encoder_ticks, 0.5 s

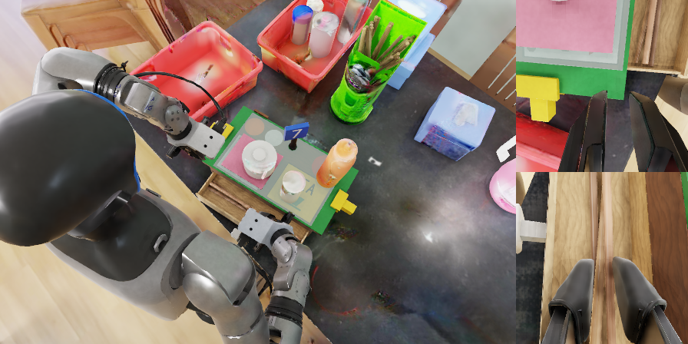R joints 24 -37 0 -24 -21 -11 51, 146 -130 53, 35 63 -70, 93 -13 34, 14. L joints -90 54 -80 -32 -67 64 -13, 205 33 141, 6 -31 -95, -99 8 -9, 15. Camera -4 -202 809, 31 15 -94, 43 -90 -1
2320,1624,2044,1774,1806,1925,2626,14,1024,2664,1135,1680,1287,2777,1901,15

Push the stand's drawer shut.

2389,1575,1948,1669,1876,1956,2675,14,1024,2664,1135,1680,1287,2777,1901,14
